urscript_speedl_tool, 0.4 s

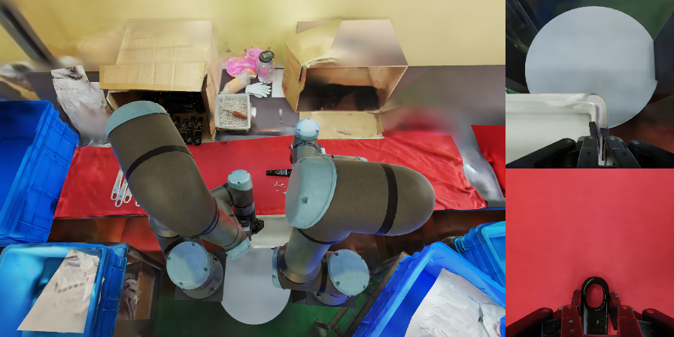R 174 985 522, 3 100 5, 2 5 -100, 32. L -17 1058 277, 8 94 -34, -100 8 -2, 5. Camera 1002, 0 88 48, 100 0 0

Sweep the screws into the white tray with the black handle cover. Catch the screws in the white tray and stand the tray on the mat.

speedl(in_tool([0.000, 0.000, 0.006, 0.00, 0.00, 0.00]), a=5) # right
rq_move(254) # right
speedl(in_tool([0.000, 0.000, 0.000, 0.00, 0.00, 0.00]), a=5) # left
rq_move(255) # left
